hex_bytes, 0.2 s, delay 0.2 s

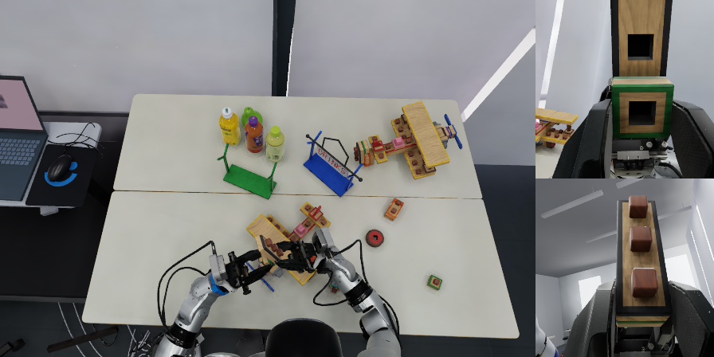R 8 753 191, -76 -65 -10, -28 18 94, 31. L -15 759 183, 84 -45 32, 27 -17 -95, 31. Camera 1048, -1 90 44, 100 2 0

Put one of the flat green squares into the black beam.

7F37FE8038027F480ACC97F98057F2800800800CDA
